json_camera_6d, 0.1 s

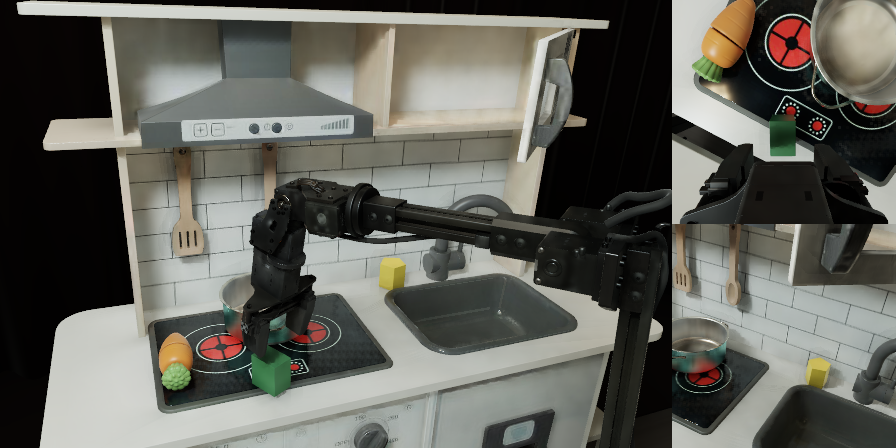R -64 117 612, -15 88 45, 64 -26 72, 50. Camera 410, 4 -93 -37
{"arm": {"position": [-0.064, 0.117, 0.612], "rotation": [-0.751, -0.401, 0.525, 0.642, -0.258, 0.722], "gripper": 0.050}}

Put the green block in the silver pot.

{"arm": {"position": [-0.071, 0.124, 0.615], "rotation": [-0.758, -0.405, 0.512, 0.633, -0.265, 0.727], "gripper": 0.050}}
